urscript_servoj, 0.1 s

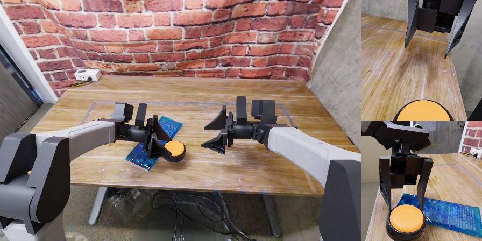R joints 2 108 73 -7 -74 -41, 420 -82 146, 18 97 -19, 98 -18 2, 74. L joints -5 117 79 -19 75 47, 410 52 97, 5 -97 -22, -99 -8 15, 66. Camera 51 -4 616, 69 2 -73, 3 -100 0
servoj([0.0351, 1.8775, 1.2733, -0.1271, -1.2836, -0.7241]) # right
rq_move(0) # right
servoj([-0.0956, 2.0440, 1.3773, -0.3263, 1.3010, 0.8228]) # left
rq_move(26) # left

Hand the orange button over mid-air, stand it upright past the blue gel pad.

servoj([0.0405, 1.9163, 1.3076, -0.1968, -1.3139, -0.7682]) # right
servoj([-0.1033, 2.0416, 1.4285, -0.2520, 1.3299, 0.8255]) # left
rq_move(166) # left
